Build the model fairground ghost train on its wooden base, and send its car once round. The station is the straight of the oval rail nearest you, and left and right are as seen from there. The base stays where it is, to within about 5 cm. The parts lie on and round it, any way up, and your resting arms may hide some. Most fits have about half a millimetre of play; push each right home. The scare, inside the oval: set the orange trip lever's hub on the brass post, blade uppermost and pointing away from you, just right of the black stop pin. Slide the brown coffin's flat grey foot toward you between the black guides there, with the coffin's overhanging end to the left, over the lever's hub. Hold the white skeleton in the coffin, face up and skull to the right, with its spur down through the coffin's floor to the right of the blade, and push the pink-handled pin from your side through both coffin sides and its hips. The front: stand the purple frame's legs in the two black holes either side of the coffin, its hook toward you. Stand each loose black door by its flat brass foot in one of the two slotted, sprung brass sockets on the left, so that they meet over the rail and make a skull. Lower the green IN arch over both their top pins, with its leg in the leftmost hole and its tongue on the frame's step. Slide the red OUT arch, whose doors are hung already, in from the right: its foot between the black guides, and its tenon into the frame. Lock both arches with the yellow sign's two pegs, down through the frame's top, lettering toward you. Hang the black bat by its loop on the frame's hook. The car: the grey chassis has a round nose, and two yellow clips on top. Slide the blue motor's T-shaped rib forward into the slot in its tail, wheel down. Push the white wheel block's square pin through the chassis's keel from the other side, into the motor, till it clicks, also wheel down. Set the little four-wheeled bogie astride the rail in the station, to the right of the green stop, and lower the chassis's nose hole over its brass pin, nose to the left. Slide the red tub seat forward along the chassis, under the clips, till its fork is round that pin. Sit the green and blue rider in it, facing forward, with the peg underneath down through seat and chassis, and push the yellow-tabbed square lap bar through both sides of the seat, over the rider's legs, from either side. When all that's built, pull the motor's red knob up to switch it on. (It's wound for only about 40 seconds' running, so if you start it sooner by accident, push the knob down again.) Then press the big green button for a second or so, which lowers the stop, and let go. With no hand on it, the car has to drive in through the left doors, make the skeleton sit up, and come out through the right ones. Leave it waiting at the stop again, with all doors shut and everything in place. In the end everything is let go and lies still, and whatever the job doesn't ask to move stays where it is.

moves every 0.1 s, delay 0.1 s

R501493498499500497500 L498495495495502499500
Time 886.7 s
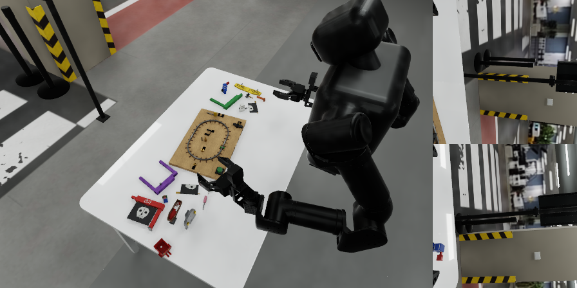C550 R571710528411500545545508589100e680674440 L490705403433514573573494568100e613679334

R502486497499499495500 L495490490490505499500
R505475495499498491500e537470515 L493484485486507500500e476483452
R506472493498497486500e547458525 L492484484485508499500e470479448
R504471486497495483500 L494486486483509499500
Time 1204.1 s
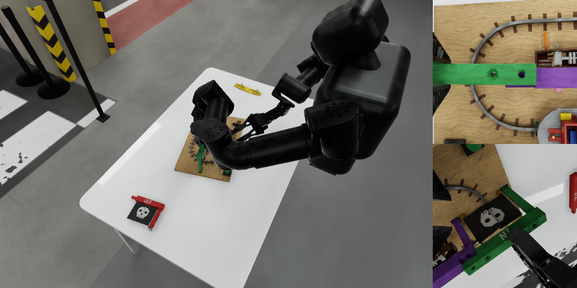C550 R521728451424564489449451570027e625672512 L488734443498600503597503475020e508646371

L500505499
L500506499
L500508499
L501509499
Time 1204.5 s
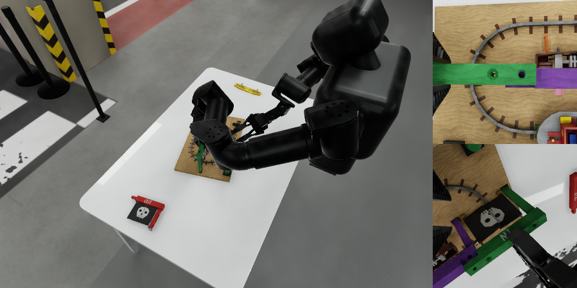C550 R521728451424564489449451570027e625672512 L487734443498600503597503476020e508646371

L502509499
L503509499
L503509498
L503509498
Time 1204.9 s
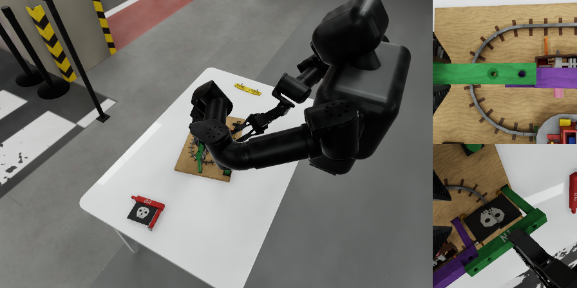C550 R521728451424564489449451570027e625672512 L487734443498600503597503476021e508646371

L504509498
L504509498
L504509498
L504509498
L504508498
L504508498
L504509498
L504509498
L504509498
L504506498500501501490
L505503498
L505501498
L504498498
L503499498
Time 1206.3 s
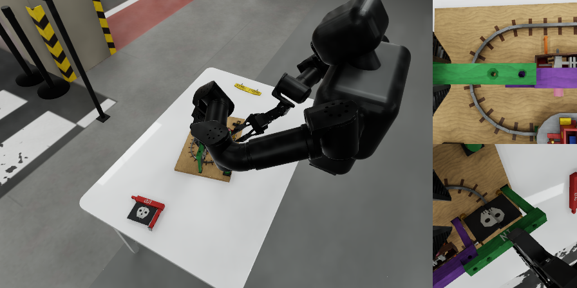C550 R521728451424564489449451570027e625672512 L488734443497600504597504476021e508647370

L501499499500501501490
hold
hold
hold
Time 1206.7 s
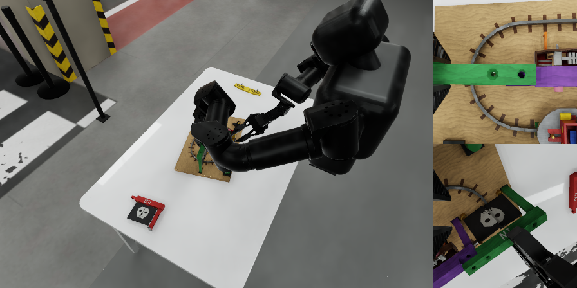C550 R521728451424564489449451570027e625672512 L488733443496600504597504475021e508646370

hold
L499502500500499500490
L499504500
L500504501
L500505501
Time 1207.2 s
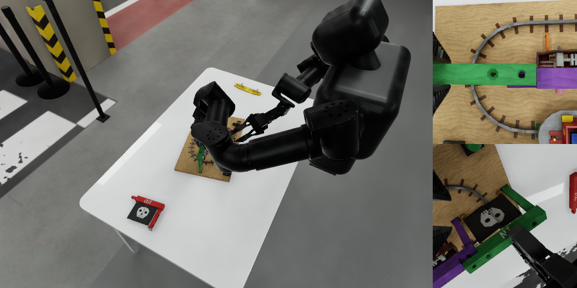C550 R521728451424564489449451570027e625672512 L488735443496600503597504476020e509647370

L499505501
L499506501
L499505500
L500505499
